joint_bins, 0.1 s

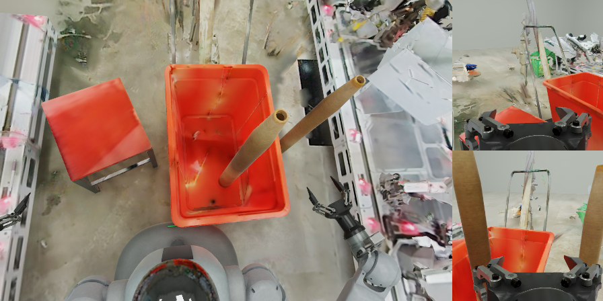R joints -124 55 123 120 66 -34 -56, 295 -466 692, 90 35 -25, 36 -93 -1, 97. L joints 123 -55 -122 -120 -65 34 57, 301 454 693, 89 -38 -26, -39 -92 1, 97. Camera 153 1 1533, 29 -17 -94, -5 -98 17

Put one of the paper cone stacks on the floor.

130 129 126 129 129 130 128 255 128 128 128 128 128 128 128 255
